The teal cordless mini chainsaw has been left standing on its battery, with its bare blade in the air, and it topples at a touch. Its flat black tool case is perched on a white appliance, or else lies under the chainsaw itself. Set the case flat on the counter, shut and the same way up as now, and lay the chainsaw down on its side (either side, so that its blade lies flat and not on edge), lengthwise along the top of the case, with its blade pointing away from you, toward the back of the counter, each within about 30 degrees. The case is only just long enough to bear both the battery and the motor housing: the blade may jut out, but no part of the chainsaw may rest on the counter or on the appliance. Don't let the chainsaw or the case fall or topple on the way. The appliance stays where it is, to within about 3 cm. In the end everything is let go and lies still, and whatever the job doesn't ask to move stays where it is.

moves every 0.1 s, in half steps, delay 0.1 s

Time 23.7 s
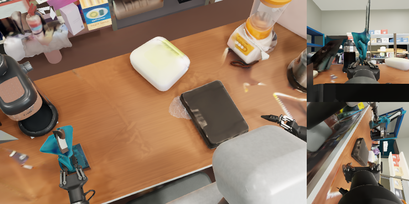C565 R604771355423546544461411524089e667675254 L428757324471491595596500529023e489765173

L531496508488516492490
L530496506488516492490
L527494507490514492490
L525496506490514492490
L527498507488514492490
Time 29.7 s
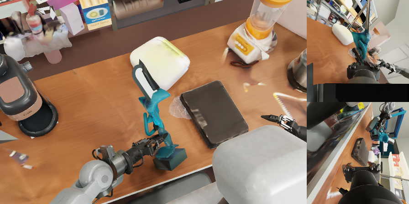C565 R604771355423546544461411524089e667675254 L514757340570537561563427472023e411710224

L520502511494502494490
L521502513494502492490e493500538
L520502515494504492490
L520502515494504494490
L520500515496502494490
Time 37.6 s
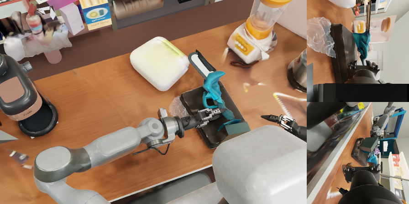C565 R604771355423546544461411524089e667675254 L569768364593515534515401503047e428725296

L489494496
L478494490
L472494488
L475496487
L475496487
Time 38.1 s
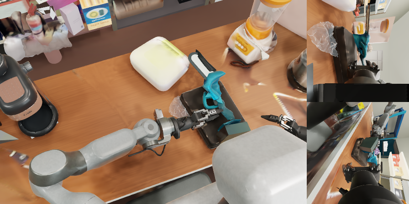C565 R604771355423546544461411524089e667675254 L565766363593514534514401503047e426724293

L484496490
L484496490500498500500
L481492487500496500500
L475492487502494501500
L475492485502494501500
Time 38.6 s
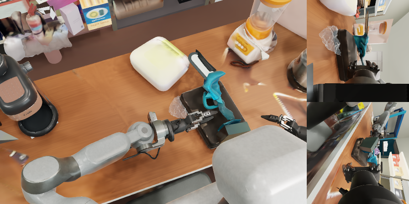C565 R604771355423546544461411524089e667675254 L559765361592514537514401503047e422722288

L477494486e485482476
L480494485500496500500e488482479
L484494490
L489494490500496500500
L488492492500494500500
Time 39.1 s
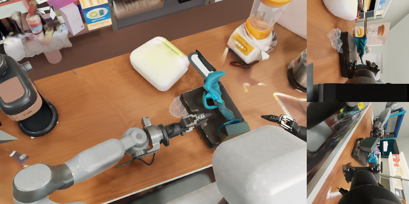C565 R604771355423546544461411524089e667675254 L554763358590514541514401503047e418719282

L487494489499494502500
L489494488499494502500
L491492490500494500500
L491494490
L492496493500496500500
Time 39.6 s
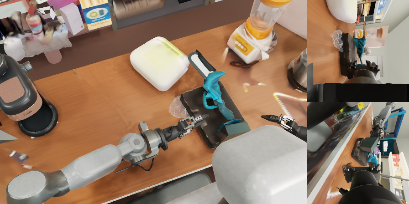C565 R604771355423546544461411524089e667675254 L550762356588514546514401504047e416718277

L492496493
L494496492500496500500
L494498494
L494498492500498500500
L494498494500496500500
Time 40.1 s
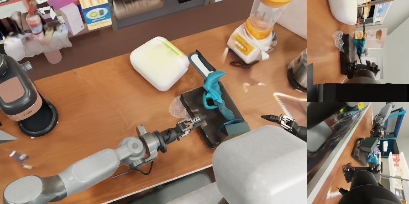C565 R604771355423546544461411524089e667675254 L548761355586514549514401505047e415718273

L493496496
L494498494499498502500
L494498494499496502500
L494496494
L494496494500498500500
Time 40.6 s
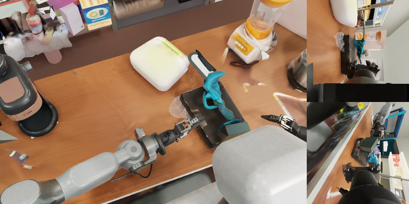C565 R604771355423546544461411524089e667675254 L546760354584515552514401505047e413718271

L493496496
L498498495
hold
hold
hold
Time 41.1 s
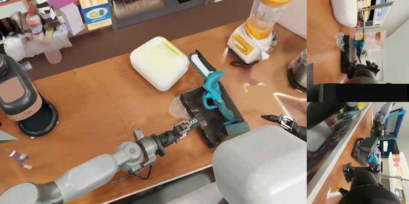C565 R604771355423546544461411524089e667675254 L546759353584514552514401505047e413717269

hold
hold
hold
hold
hold
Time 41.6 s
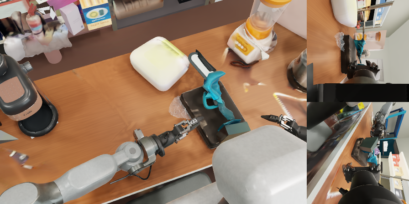C565 R604771355423546544461411524089e667675254 L546759353584515552514401505047e413717269

hold
hold
hold
hold
hold
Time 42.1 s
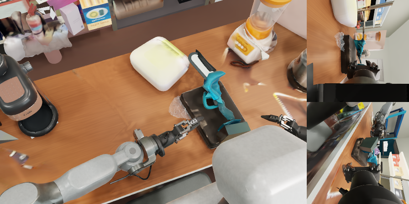C565 R604771355423546544461411524089e667675254 L546759353584515552514401505047e413717269

done
